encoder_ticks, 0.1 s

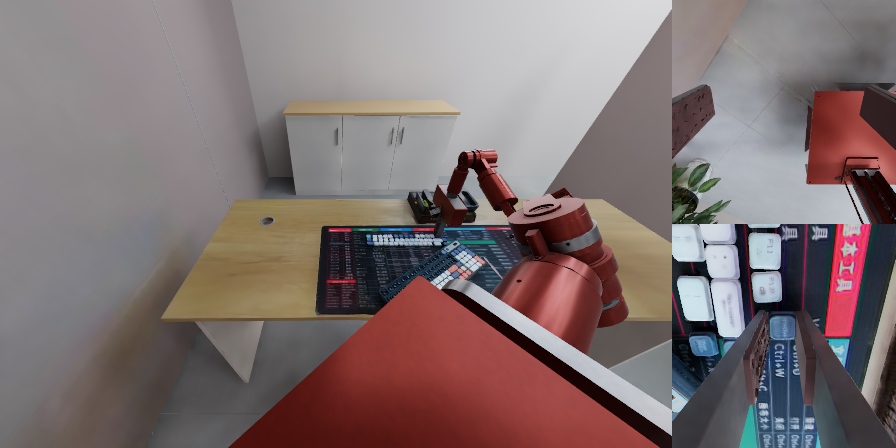R joints 137 -21 -103 -50 55 106 -84, 347 -776 24, 0 0 -100, 77 -63 0, 16. L joints -123 -87 102 -110 -15 142 -20, 445 412 78, -2 0 -100, 0 -100 0, 94. Torso joints 589. Base. Head -40 40. Camera 93 -36 631, 59 -49 -64, -65 -76 0
3606,1810,876,1475,2676,3259,1088,16,651,1053,3212,800,1880,3658,1815,94,589,0,0,2048,1594,2503

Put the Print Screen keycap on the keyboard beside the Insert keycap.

3596,1834,890,1413,2700,3296,1088,0,651,1053,3211,800,1880,3658,1815,94,589,0,0,2048,1595,2502
